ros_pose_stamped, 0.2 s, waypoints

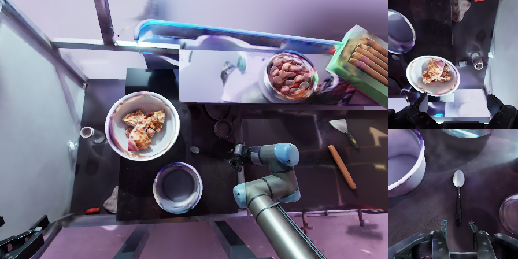R 529 -218 148, 6 41 -91, 95 -29 -6, 34. L 373 359 543, 47 -3 -88, 3 100 -1, 88. Camera 473 18 993, 22 -8 -97, -2 -100 8
right_pose: {position: {x: 0.5294, y: -0.2184, z: 0.1478}, orientation: {x: -0.789, y: -0.576, z: -0.149, w: 0.150}}
right_gripper: {position: 0.0340}
left_pose: {position: {x: 0.3730, y: 0.3590, z: 0.5428}, orientation: {x: 0.014, y: 0.970, z: -0.010, w: 0.244}}
left_gripper: {position: 0.0876}

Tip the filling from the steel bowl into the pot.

right_pose: {position: {x: 0.4841, y: -0.2768, z: 0.2243}, orientation: {x: -0.780, y: -0.572, z: -0.171, w: 0.186}}
right_gripper: {position: 0.0337}
